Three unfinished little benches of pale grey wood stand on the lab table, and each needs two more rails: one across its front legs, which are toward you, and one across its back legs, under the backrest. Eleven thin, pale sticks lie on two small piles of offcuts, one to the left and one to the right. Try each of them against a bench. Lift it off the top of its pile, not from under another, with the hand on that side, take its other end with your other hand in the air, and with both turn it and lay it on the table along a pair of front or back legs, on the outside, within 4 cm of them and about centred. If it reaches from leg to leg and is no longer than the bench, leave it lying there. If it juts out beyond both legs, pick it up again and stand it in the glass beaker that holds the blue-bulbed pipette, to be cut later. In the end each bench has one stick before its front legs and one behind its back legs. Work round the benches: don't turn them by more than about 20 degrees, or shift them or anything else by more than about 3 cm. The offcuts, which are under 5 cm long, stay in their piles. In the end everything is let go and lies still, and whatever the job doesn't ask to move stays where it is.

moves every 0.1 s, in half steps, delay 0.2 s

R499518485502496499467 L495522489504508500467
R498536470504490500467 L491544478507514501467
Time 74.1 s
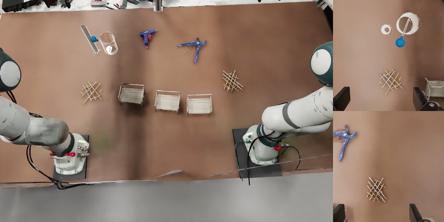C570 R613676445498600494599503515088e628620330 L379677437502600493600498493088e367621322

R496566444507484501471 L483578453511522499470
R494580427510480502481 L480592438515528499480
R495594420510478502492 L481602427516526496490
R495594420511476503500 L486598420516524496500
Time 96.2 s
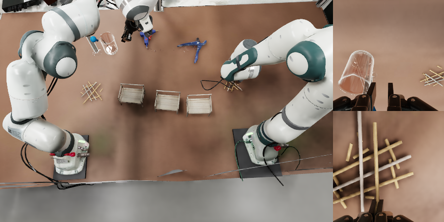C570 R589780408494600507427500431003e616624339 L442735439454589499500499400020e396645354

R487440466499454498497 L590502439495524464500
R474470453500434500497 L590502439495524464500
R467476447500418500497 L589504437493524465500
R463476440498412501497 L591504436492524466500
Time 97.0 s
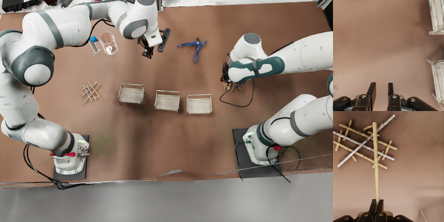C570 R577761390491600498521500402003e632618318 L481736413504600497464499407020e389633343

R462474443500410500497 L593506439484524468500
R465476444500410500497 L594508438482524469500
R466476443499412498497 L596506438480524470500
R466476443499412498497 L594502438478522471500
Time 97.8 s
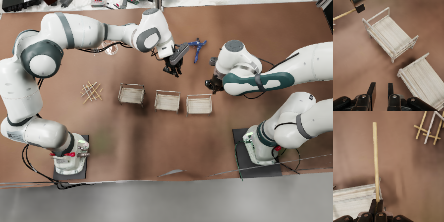C570 R561752365502600491600499503003e640619313 L519739385539585463433498425020e393644355

R467476449500414500497 L549498473486512487500
R476480461500434500497 L521492489494506492500
R480484470499452498497 L507492496
R495494489499476498497 L501494502
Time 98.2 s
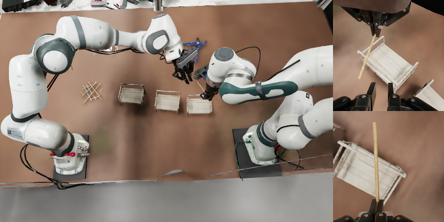C570 R553747355506600494580499560003e642619313 L529740378543576452427498432020e397653361

L503494501
R504502503 L503494501
hold
hold
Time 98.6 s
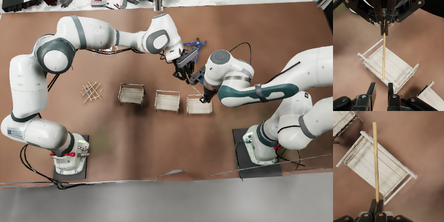C570 R552746353507600494573499568003e642619313 L529740378543576452426498432020e397653361

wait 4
L512510485
L525520469
L530528467
L526526476
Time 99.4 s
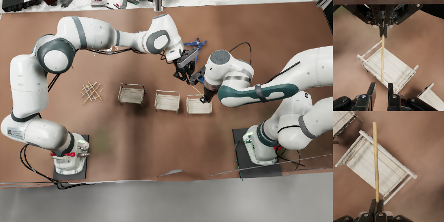C570 R553746353508600494573499568003e642619313 L531741375543576451426498433020e398654361

L512516492501498502493
L505510497501498502493
L503504501503498501495
L501504502
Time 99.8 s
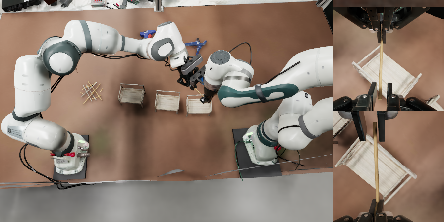C570 R553746353508600494573499568003e642619313 L535745372543576451426498432013e401656361

L500502500501500502487
L500502500501500502487
R503500489501486502497 L494502480501484502490
R511502478501470502497 L490504458498468501500
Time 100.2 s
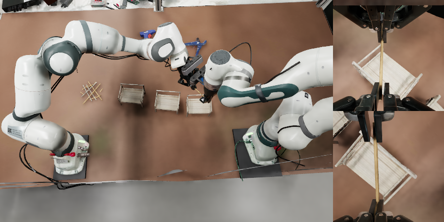C570 R552746353507600494573499568003e642619313 L535745372543576452426498432003e400654360

R514500461499448503497 L482502421500446500500
R515500454497432504497 L479502401498432501500
R513506451496426502497 L483506387503424501497
R511508452496428502497 L488510385503424501497
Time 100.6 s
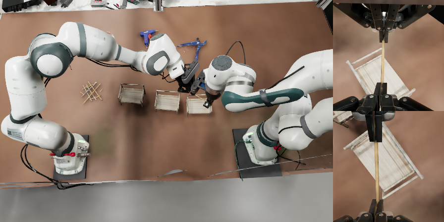C570 R556747345509600497537500593003e647620313 L532746355558576472462495408003e399643348

R509536464504444500497 L495536411508442498497
R505560475513462500497 L497562437517460498497
R503600489527482500497 L500602469525480501497
R504618495533496499497 L500622487534492501497
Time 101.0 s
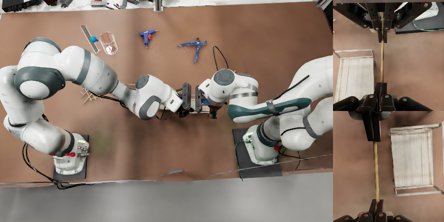C570 R557753338509600504501496600003e644620313 L531752338565576499498500400003e408638333

R503618505538500499497 L500620500537498502497
R502604513538500499497 L499606507537498502497e593576439
R500572513530500501497 L497572511528498502497e567542394
R500554509524500503497e413518533 L496552505521498501497
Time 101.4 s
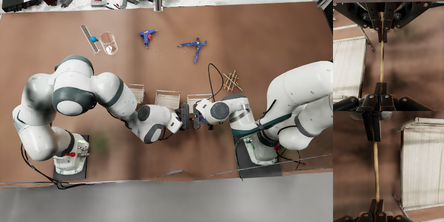C570 R557778337510595530498470595003e619619315 L532777337564573522501528404003e428651319

R499536507517502503497 L496534505513500500497
R502524508513502500497 L498526505512500501497
R502512504506500499497 L498514501
R502504504 L498506501
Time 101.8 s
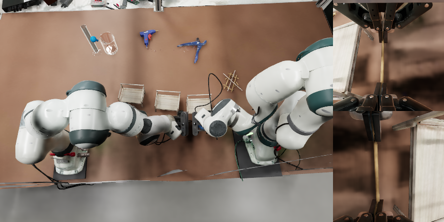C570 R557785338508591540499460592003e606622319 L531783338564571529501537407003e435656304

R503498505
R504498503
hold
hold
